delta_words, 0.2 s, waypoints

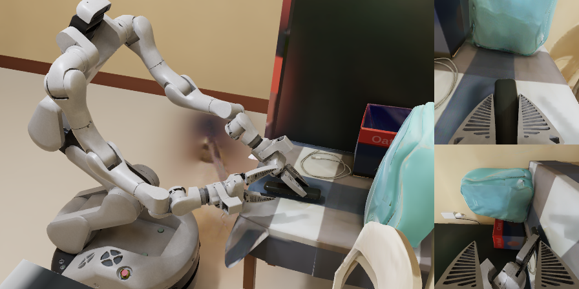R 194 1111 1392, 95 1 30, 0 100 -1, 119. L 318 1212 1483, 71 64 -30, -29 -12 -95, 49. Base. Camera 1252, 0 56 83, 100 0 0

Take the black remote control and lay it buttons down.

R left 2 near 4 tipaway 0 open 1 L left 1 down 4 near 1 tipaway 3 tipright 1 close 41 B500500500
